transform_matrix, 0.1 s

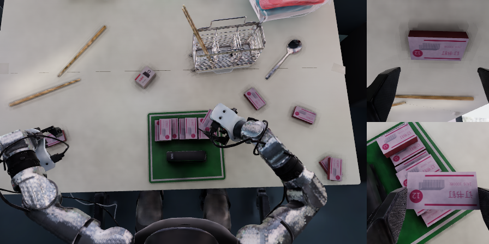R 311 -84 92, 35 61 -71, 86 -52 -2, 68. L 274 411 54, 24 10 -97, -39 92 0, 81. Camera 149 7 863, 21 -1 -98, -1 -100 1
right matrix: 0.378 0.856 0.353 0.311 0.604 -0.516 0.607 -0.084 0.702 -0.016 -0.712 0.092; gripper: 0.068
left matrix: -0.891 -0.385 0.240 0.274 -0.373 0.923 0.096 0.411 -0.259 -0.004 -0.966 0.054; gripper: 0.081

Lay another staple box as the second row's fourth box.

right matrix: 0.251 0.939 0.235 0.310 0.664 -0.344 0.663 -0.054 0.704 -0.010 -0.710 0.087; gripper: 0.055
left matrix: -0.891 -0.385 0.240 0.274 -0.373 0.923 0.097 0.411 -0.259 -0.003 -0.966 0.054; gripper: 0.082
